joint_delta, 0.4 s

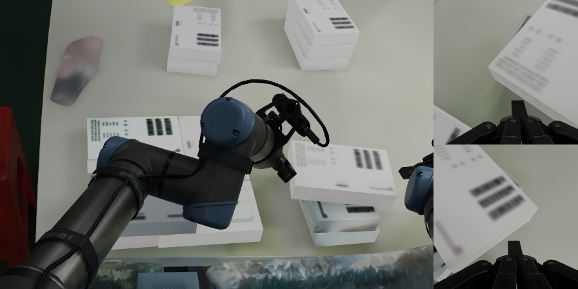R joints -112 -127 -76 -39 124 -61, 755 -548 119, 58 37 -73, 68 -72 17, 0. L joints -113 -140 -54 -36 73 33, 789 -301 117, 45 -50 -74, -84 -51 -17, 1. Camera 6 0 924, 71 -15 -69, -11 -99 11

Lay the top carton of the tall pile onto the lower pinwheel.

R507496485523496508500 L495489501512503496499
